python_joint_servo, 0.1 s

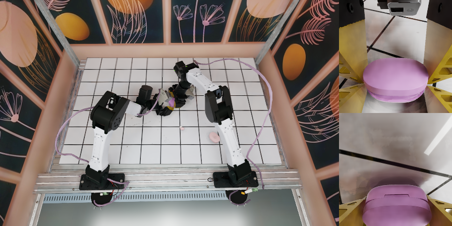R joints 24 146 129 -71 -26 95, 421 -31 26, -16 40 -90, -94 -34 2, 60. L joints -27 129 64 29 38 24, 414 -11 12, 30 -83 -47, -94 -34 0, 58. Camera -164 1 953, 48 -1 -88, -2 -100 0
right.servo_j([0.423, 2.550, 2.245, -1.234, -0.447, 1.660])
right.gripper.move(0.060)
left.servo_j([-0.466, 2.247, 1.119, 0.499, 0.658, 0.420])
left.gripper.move(0.058)

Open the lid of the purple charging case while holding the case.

right.servo_j([0.403, 2.542, 2.247, -1.249, -0.503, 1.635])
right.gripper.move(0.058)
left.servo_j([-0.466, 2.245, 1.124, 0.476, 0.644, 0.410])
left.gripper.move(0.051)
